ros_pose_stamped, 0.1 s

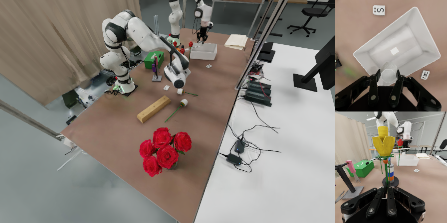R 464 -252 201, -37 86 -36, 92 39 -1, 6. L 412 399 170, -2 -4 -100, 96 -27 -1, 54. Camera 871 -1132 882, -33 50 -80, 86 50 -5
right_pose: {position: {x: 0.4636, y: -0.2515, z: 0.2006}, orientation: {x: -0.456, y: -0.686, z: -0.311, w: 0.475}}
right_gripper: {position: 0.0062}
left_pose: {position: {x: 0.4116, y: 0.3990, z: 0.1695}, orientation: {x: 0.798, y: 0.603, z: -0.022, w: 0.009}}
left_gripper: {position: 0.0542}

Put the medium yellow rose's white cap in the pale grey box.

right_pose: {position: {x: 0.4642, y: -0.2526, z: 0.2016}, orientation: {x: -0.457, y: -0.687, z: -0.313, w: 0.471}}
right_gripper: {position: 0.0001}
left_pose: {position: {x: 0.4175, y: 0.4126, z: 0.1570}, orientation: {x: 0.778, y: 0.628, z: -0.002, w: -0.001}}
left_gripper: {position: 0.0144}
